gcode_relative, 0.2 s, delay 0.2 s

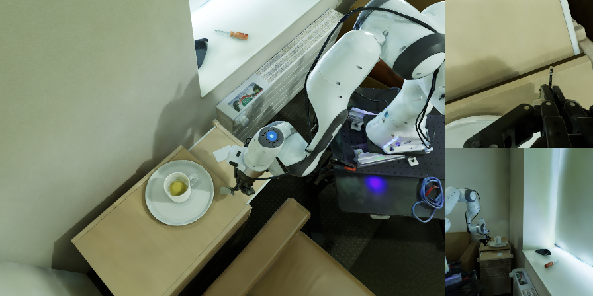R 567 264 250, 20 10 -98, -44 90 0, 6. Camera 602 620 1266, 3 -45 -89, -100 -8 0

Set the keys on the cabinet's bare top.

G91 G1 X5.2 Y14.4 Z-1.2 A0.3 B0.1 C1.3 S0.0
